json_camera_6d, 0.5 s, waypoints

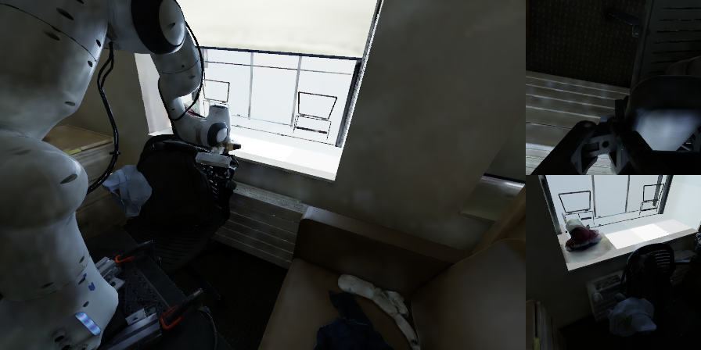R -194 41 971, -9 86 50, -97 -18 14, 49. Camera 498, 7 -87 -48
{"arm": {"position": [-0.194, 0.041, 0.971], "rotation": [-0.215, 0.476, -0.853, -0.973, -0.183, 0.143], "gripper": 0.049}}

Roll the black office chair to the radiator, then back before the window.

{"arm": {"position": [-0.126, 0.079, 0.951], "rotation": [0.015, 0.488, -0.873, -0.997, -0.056, -0.048], "gripper": 0.010}}
